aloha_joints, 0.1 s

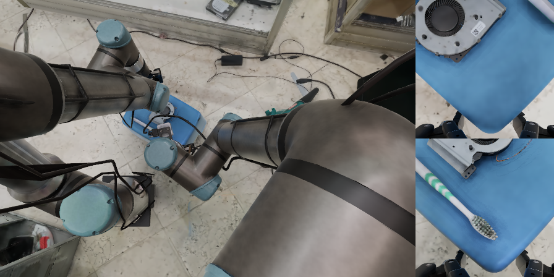R joints 143 -66 137 -166 -95 -140, 167 127 131, 13 2 -99, 22 -97 1, 68. L joints 67 -69 136 -154 -92 -36, 412 243 137, -5 -1 -100, -23 97 0, 68. Camera 75 2 941, 17 2 -99, 0 -100 -2
[1.173, -1.213, 2.373, -2.691, -1.602, -0.622, 0.78, 2.498, -1.153, 2.390, -2.905, -1.657, -2.441, 0.78]

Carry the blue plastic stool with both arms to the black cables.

[1.171, -1.173, 2.379, -2.727, -1.609, -0.623, 0.77, 2.497, -1.113, 2.386, -2.956, -1.661, -2.441, 0.77]
